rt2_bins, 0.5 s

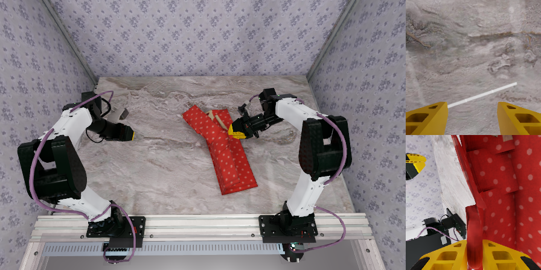R 319 -117 136, -11 85 -51, -3 -52 -85, 11. L 324 304 102, 19 -35 -92, -20 -93 31, 42. Camera -104 -5 844, 51 0 -86, -1 -100 0

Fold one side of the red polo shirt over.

0 137 89 75 121 112 129 255 128 128 128 128 128 128 139
